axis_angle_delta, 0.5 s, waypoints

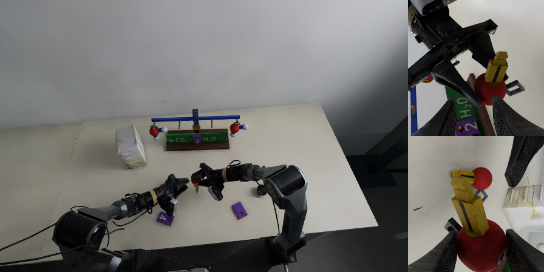R 288 -4 97, 17 85 -49, 34 42 84, 45. L 254 45 143, 42 -83 -36, -29 25 -92, 35. Camera -87 -25 983, 56 -3 -83, -9 -100 -3

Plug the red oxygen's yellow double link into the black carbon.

right position: -2.1 0.0 0.6; rotation: 0.46 0.81 0.37 6.3; gripper: 0.0
left position: -2.9 -0.4 -0.8; rotation: 0.16 0.27 -0.95 5.9; gripper: 3.4
